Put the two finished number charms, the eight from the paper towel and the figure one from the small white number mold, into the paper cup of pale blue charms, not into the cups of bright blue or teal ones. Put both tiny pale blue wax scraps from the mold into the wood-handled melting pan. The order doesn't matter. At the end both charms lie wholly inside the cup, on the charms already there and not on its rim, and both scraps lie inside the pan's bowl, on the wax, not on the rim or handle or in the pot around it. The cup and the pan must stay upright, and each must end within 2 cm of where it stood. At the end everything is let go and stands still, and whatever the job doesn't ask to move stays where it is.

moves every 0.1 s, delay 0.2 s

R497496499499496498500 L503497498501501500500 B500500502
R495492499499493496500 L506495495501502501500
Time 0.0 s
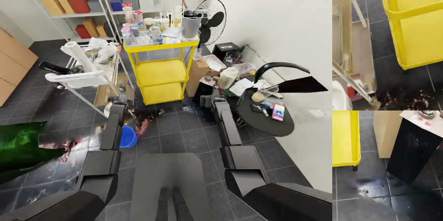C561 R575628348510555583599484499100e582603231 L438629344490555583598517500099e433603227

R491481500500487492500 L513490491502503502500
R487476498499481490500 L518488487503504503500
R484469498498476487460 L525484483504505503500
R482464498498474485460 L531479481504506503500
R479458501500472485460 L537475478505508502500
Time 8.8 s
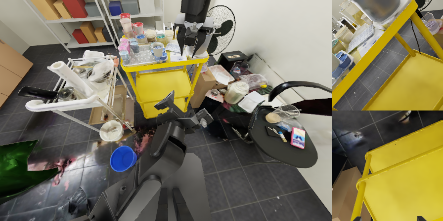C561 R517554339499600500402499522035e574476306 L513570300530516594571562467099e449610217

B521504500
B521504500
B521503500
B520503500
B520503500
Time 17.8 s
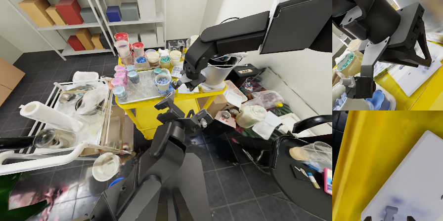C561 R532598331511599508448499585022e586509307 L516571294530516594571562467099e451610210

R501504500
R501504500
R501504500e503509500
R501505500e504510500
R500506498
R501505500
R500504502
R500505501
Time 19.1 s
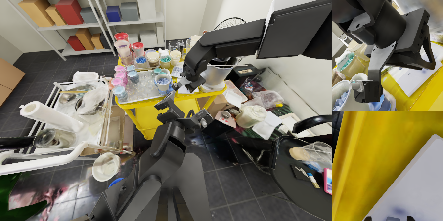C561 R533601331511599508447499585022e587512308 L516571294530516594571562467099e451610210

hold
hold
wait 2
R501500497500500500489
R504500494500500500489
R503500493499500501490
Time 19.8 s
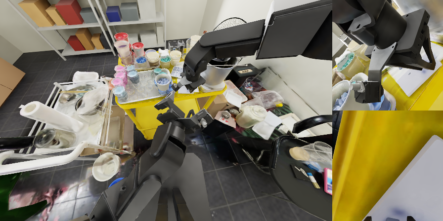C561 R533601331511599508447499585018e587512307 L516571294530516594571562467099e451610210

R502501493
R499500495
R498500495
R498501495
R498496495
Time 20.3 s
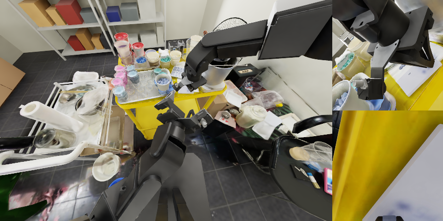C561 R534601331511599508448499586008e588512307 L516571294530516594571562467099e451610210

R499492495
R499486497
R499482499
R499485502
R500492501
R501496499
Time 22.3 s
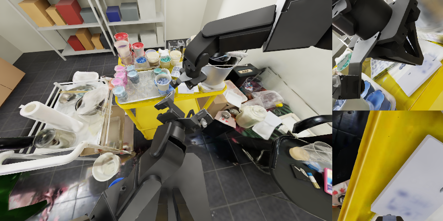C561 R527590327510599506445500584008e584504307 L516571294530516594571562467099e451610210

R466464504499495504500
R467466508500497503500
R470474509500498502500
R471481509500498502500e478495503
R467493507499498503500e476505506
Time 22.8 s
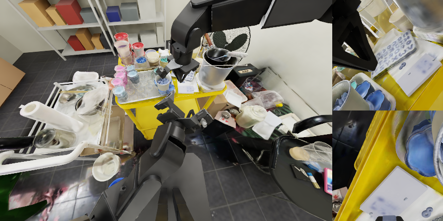C561 R513575325505600503438501578008e574496308 L516571294530516594571562467099e451610210

R463501506499498504500
R467512502498497502500
R472516501498498502500
R484518503499499501500
R491518502
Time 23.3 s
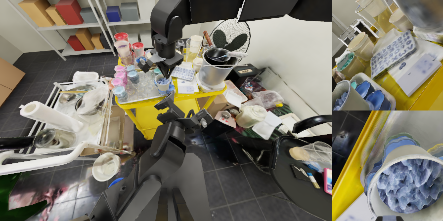C561 R500575325501600500434501575008e566497309 L516571294530516594571562467099e451610210

R495512502
R496506502
R496503503500500501509
R497503503500500501509
R497503503501501500506
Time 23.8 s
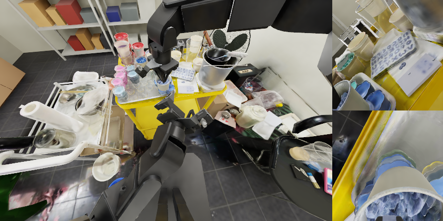C561 R498579325500600499433501575013e563501310 L516571294530516594571562467099e451610210

R498504503
R498503501
R499502501
hold
hold
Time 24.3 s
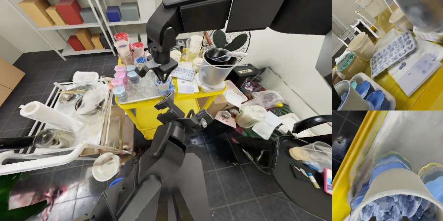C561 R497579326500600499434501575016e563501310 L516571294530516594571562467099e451610210

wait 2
R503494504500497500500
R507487509500495500500
R514482518500494501500
R521480523501492501500
R525488526502493502515
R528498526501493502515
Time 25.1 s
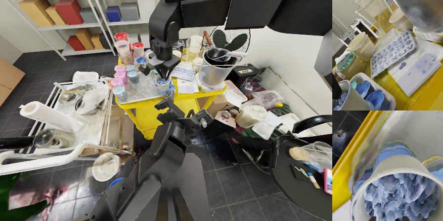C561 R501576329501600498424502565016e564504311 L516571294530516594571562467099e451610210

R528518520498491503508
R527530518498489503500
R526532512496488504500
R530531513499482502500
R527534506498481500500e500477497
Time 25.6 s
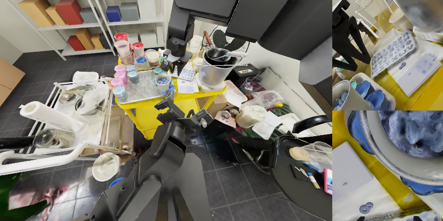C561 R515584344499600501414498551031e571512311 L516571294530516594571562467099e451610210

R536530506500487493500e497483499
R522517507501493497500
R517512505501496499500
R512505503
R510501500
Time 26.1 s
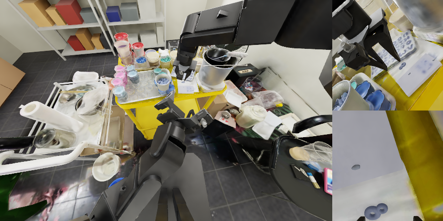C561 R523598348497600500405498531031e571508311 L516571294531516594571562467099e451610210

R505499499
R504499500
R504499500
R504499499
R504499500
R503499499
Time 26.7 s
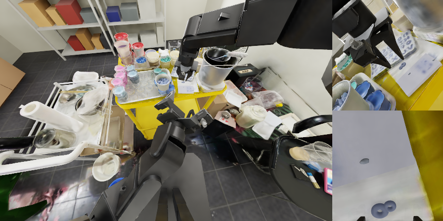C561 R525598348498600500405498531031e572508311 L516571294531516594571562467099e451610210

hold
hold
hold
hold
hold
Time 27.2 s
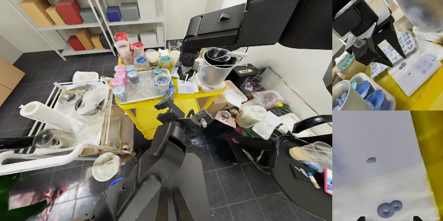C561 R525598348498600500405498531031e573508310 L516571294531516594571562467099e451610210

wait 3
R499503500
R499505501
R500507500
R500507501
R500508500
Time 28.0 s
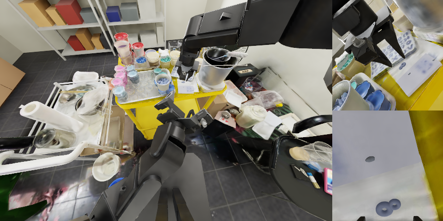C561 R525598348498600500405498531031e573508310 L516571294531516594571562467099e451610210

R500509499
R500509499
R500508500
R500508500
R501509501
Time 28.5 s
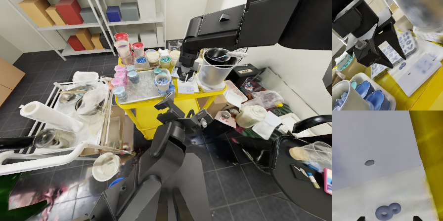C561 R525599348497600500405498531031e573509311 L516571294531516594571562467099e451610210

R501511500
R501511501
R501510501
R501509502
R501508502
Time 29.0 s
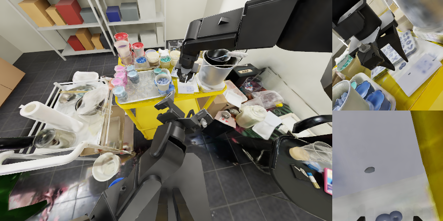C561 R525601347497600500405498530031e573510311 L516571294531516594571562467099e451610210

R502507502
R502506502
R501506502
R501506502
R501506502
R500504501
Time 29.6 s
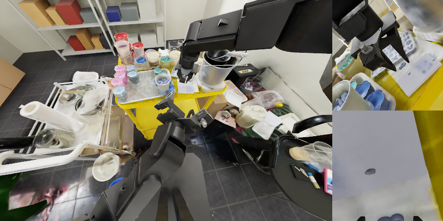C561 R526602348498600500405498531031e573511311 L516571294531516594571562467099e451610210

hold
hold
hold
hold
hold
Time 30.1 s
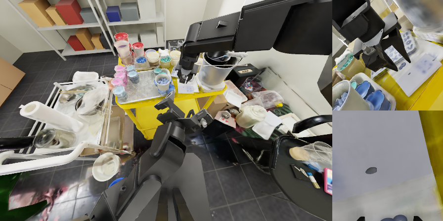C561 R526603348498600500405498532029e572511311 L516571294531516594571562467099e451610210

hold
R501501499500500500491
R503501499500500500491
R504501498500500500487
R505501497500500500492
R503501497500500500488
R503500497499500500489
R503500496499500500489
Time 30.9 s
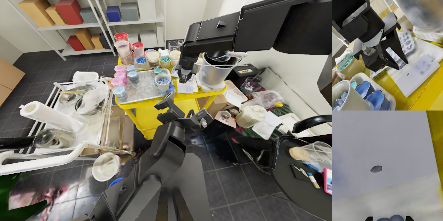C561 R526603349498600501405498531021e572511311 L516571294531516594571562467099e451610210

R503501497
R502501497
R502496497
R502492497
R501486498
R500482500
R498483503
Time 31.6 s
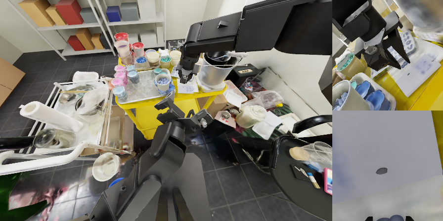C561 R527603347499600500405499531021e573511311 L516571294531516594571562467099e451610210

R498489503
R498494500
R497495500
R498495500
R498495502
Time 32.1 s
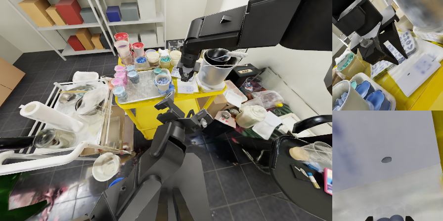C561 R527600347499600500405499531021e574509310 L516571294531516594571562467099e451610210

R498496501
R499497501
hold
hold
hold
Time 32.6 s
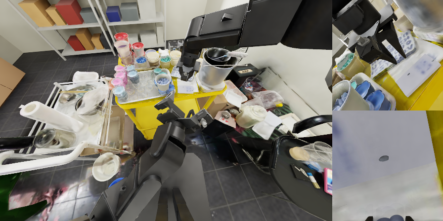C561 R527598348499600500405499531021e574508310 L516571294531516594571562467099e451610210

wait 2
R493495499500500499490
R487490497500499498490
R479480495
R471473491
R467466487
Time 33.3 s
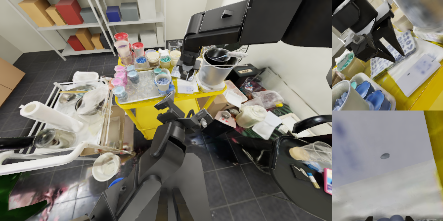C561 R525595347501600499406501533021e572506310 L516571294531516594571562467099e451610210

R467462484
R467463484500498502490
R468467485e482475496
R472478485e480478496
R478485488503499498490
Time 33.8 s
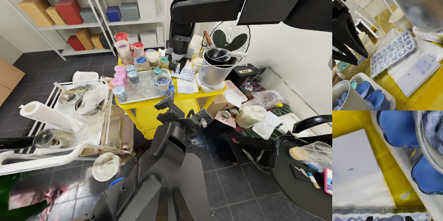C561 R510576338498600498405498533021e567498309 L516571294531516594571562467099e451610210

R477498482
R473505481e479496500
R478513484e474492499
R491514496502499496490
R496515500
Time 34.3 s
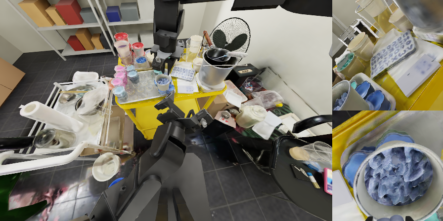C561 R499574329498600499405498532021e561494309 L516571294531516594571562467099e451610210

R499519502
R500516501e489500500
R500511502e489496499
R502503503501500497514
R499500503501500499509
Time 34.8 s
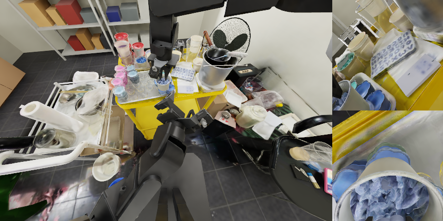C561 R499580329499600499405499532021e556493308 L516571294531516594571562467099e451610210

R499501502501500499506
R499501502
R499501502
R500501503
R501501502
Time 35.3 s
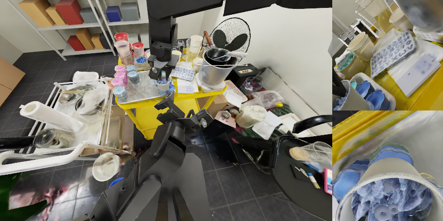C561 R498580329499600499405500531029e555492308 L516571294531516594571562467099e451610210

hold
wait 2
R500493497
R501485495
R504481497500498501500
R508483499500497501500e505478492
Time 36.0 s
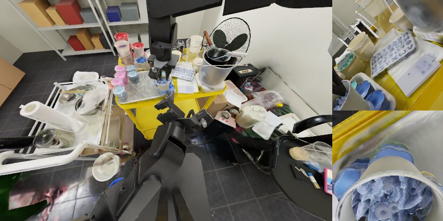C561 R499578329500600499405500533029e555490307 L516571294531516594571562467099e451610210

R519491506500496501492e512484494
R533496515501496498492
R534506515499498500500
R532513512499498500500
R527524507498496500500
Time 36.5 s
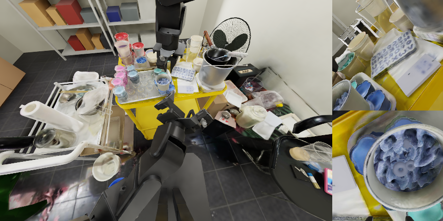C561 R508573336498600500404498527021e560486306 L516571294531516594571562467099e451610210

R527536505497496499500
R526545501496496498500e517534510
R524545501497496499500e518538510
R516540495497497502500
R516534496500496499500
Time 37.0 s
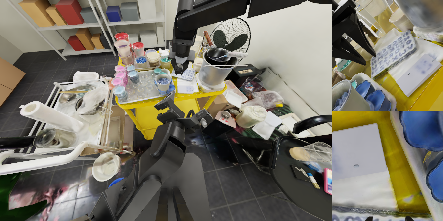C561 R518588340499600498402500520021e566493308 L516571294531516594571562467099e451610210

R515523491500496498500
R514517485500495498500e520519501
R509510488500496499500e518515500
R499507487497499502500
R497502492
